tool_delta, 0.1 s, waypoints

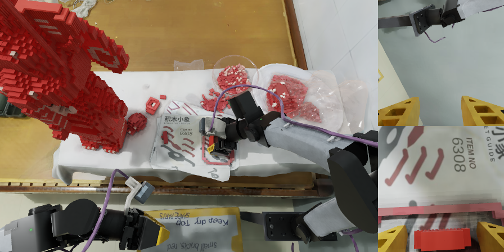R 75 721 204, -63 78 1, 5 4 100, 58. L -57 550 -56, 93 32 -15, 30 -94 -14, 35. Camera 747, 0 94 33, 100 0 0

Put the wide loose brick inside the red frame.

R500502500500499500499 L500499501500500499501
